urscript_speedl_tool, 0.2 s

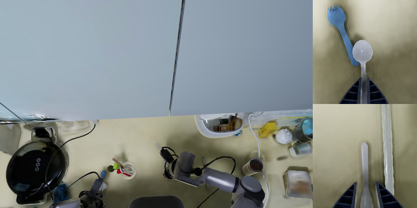R 81 1285 266, -15 97 20, 80 0 60, 24. L -283 1275 131, 16 92 36, 93 -1 -38, 7. Camera 1315, 0 89 46, 100 0 0

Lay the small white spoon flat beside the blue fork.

speedl(in_tool([0.000, 0.000, 0.000, 0.00, 0.00, 0.00]), a=5) # right
rq_move(195) # right
speedl(in_tool([0.095, -0.107, 0.042, 0.29, -0.12, -0.63]), a=5) # left
rq_move(255) # left
